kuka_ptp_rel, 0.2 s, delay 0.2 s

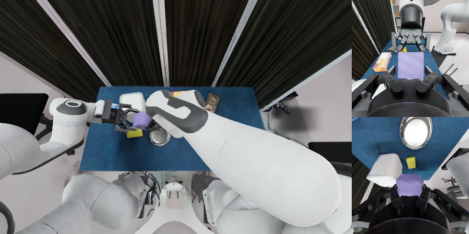R joints 39 -4 5 -143 78 146 19, 336 172 229, -5 70 -71, -100 -8 0, 60. L joints -18 -17 47 -156 -46 108 95, 335 221 231, 7 -87 -48, -100 -8 1, 85. Camera 118 15 875, 36 1 -93, 7 -100 1

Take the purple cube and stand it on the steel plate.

R: PTP_REL {A1 0.12, A2 0.02, A3 1.23, A4 -1.25, A5 -9.61, A6 3.60, A7 8.57}
R: GRIP(45.4)
L: PTP_REL {A1 1.40, A2 -0.11, A3 1.34, A4 2.37, A5 2.48, A6 -3.02, A7 -0.74}
L: GRIP(84.9)
